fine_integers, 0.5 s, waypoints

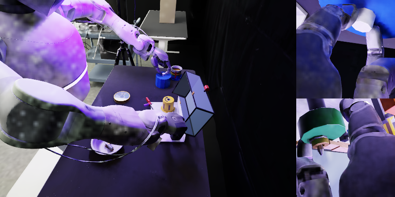R 553 -39 66, 9 37 -93, -97 -19 -17, 50, tips -54 -62 197, -51 -126 202, -27 -77 97, -7 -80 92, 12 -87 82. L 485 388 82, 16 -29 -94, 87 49 0, 15, tips -45 79 187, -43 110 193, -27 81 97, -7 82 90, 12 88 79. Camera 516 -567 653, -10 77 -63, 99 13 0
55274,-3856,6649,-21747,17342,2315,5004,-5391,-6222,19673,-5082,-12566,20188,-2749,-7737,9745,-731,-7987,9229,1192,-8676,8188,48478,38801,8177,14314,24499,-2484,1514,-4459,7914,18713,-4339,10961,19291,-2664,8092,9653,-711,8211,8960,1212,8834,7905

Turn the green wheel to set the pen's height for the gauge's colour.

55275,-3760,6605,-21750,17320,2400,3345,-5197,-6667,19623,-4932,-12198,20139,-2749,-7738,9744,-731,-7988,9228,1192,-8676,8187,48478,38801,8177,14342,24473,-2599,8982,-5842,4523,18947,-6014,14882,19678,-2664,8093,9653,-711,8211,8960,1212,8834,7905
